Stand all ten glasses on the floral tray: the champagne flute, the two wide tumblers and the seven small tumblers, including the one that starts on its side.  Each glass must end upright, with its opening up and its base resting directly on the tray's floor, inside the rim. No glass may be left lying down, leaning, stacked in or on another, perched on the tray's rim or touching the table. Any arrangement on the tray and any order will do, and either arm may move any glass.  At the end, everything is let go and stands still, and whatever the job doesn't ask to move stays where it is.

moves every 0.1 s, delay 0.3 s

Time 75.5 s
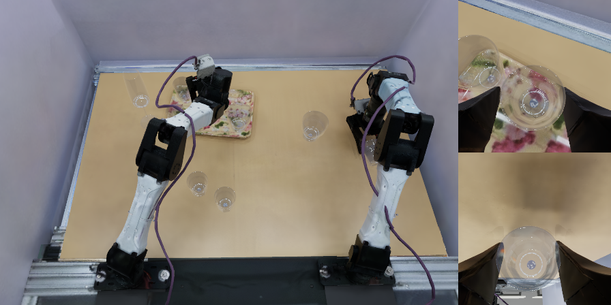C560 R615739390504599485597500523062 L475728450460535585591501542072

R499493498 L500490499499500500500
R498484495498500501490 L500485498498501501500
R494466499501500501490 L502461500500502499500
R491449503505499502490 L504439501502504498500
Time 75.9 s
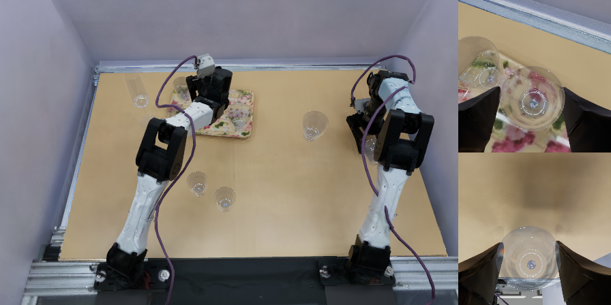C560 R615738390504599485597500523062 L475727450460535585591500542072

R482445507508498502490 L505435487502508497500
R474448508510497503490 L505438473501511496500
R467456509509496504490 L504452459499514496500
R470476506505497504490 L504474468498511497500
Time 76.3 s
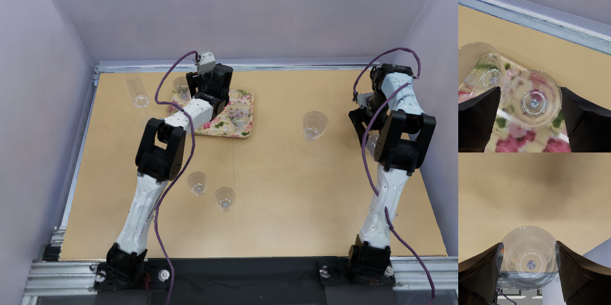C560 R615732391504599486597499523062 L476725450461536584591503541072

R468481509506497505490 L508493467497513498500
R468483510507498505490 L510504465496514498500
R464477514510498506490 L508510454494516499500
R470476515510499505490 L509497464498514497500
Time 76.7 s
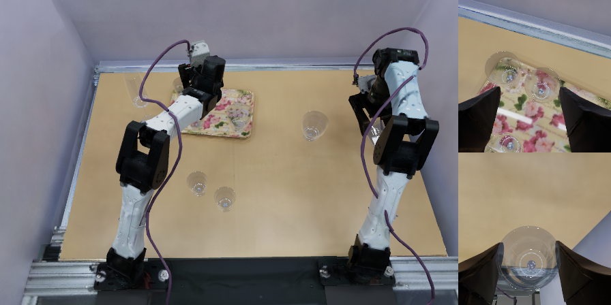C560 R611716394504600498596497526062 L475706441469537588594500534072

R465474517512498505490 L510487466500515496512
R463476518512498505490 L510487465501516495512
R460476519513498506490 L508495456498518497510
R465480518512498506490 L508497465498515497500
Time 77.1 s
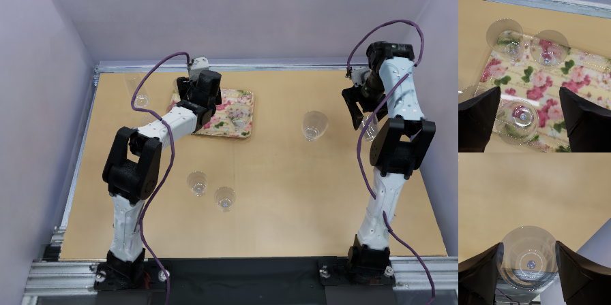C560 R603710397500600505595498530062 L475711428479545587598503522073

R463481520513498506490 L510495466498515497500
R462481523515498507490 L510497465498516497500
R456480528517497507490 L508503456496517498500
R463483527516498507490 L508501466497514498500
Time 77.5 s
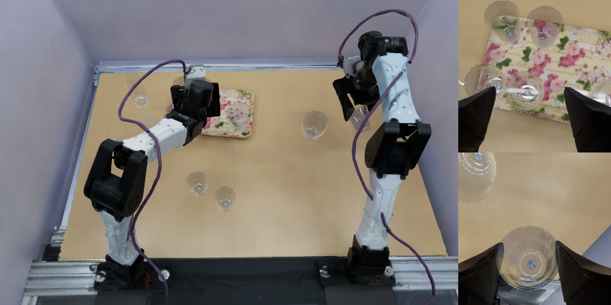C560 R594703401497599514594498533062 L475709417491548587600502509083

R459484530517497507490 L508499468498514498500
R457485532518497508490 L508503466497514499500
R452486536520497509490 L505509458494516500500
R460488531518497508490 L506506467496513500500
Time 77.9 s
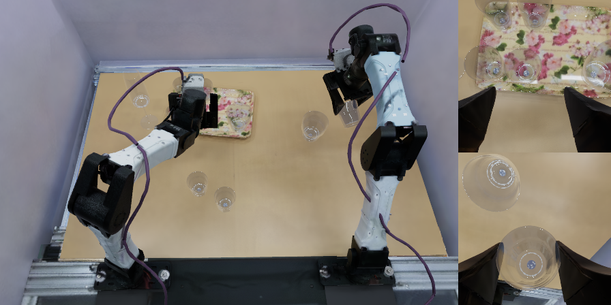C560 R585699404493597522593498536062 L476708407502550586600501497083

R456491530517497509490 L506505468496513500500
R455494531517497509490 L505508467495513500500
R449496534519496510490 L504512460493514501500
R444497536520495511490 L504510459493514501500
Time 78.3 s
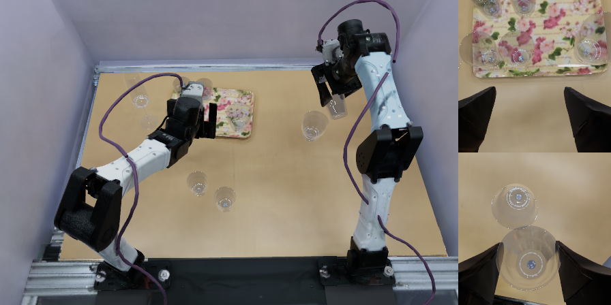C560 R576696409489594533592497539062 L476707399510552585599501487083

R440494536521494512490 L505509459494514501500
R441490538523495513490 L505511460494513501500
R442489539523495513490 L504513462494512501500
R442488538523495514490 L503514465494511501500
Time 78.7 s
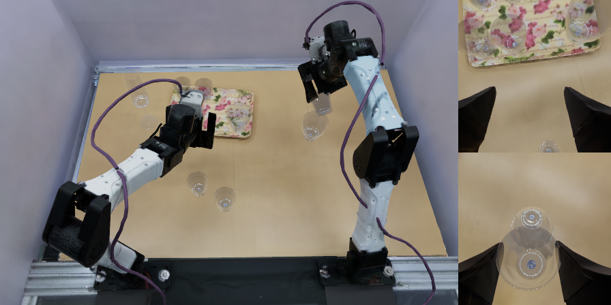C560 R564696414482588543590498543062 L477707389519555581597501477083

R441486539523495514490 L503514467494511501500
R441487537522495514490 L503513468494511501500
R440486536522494514490 L503513468494510501500
R440488535521494514490 L503512468494510501500
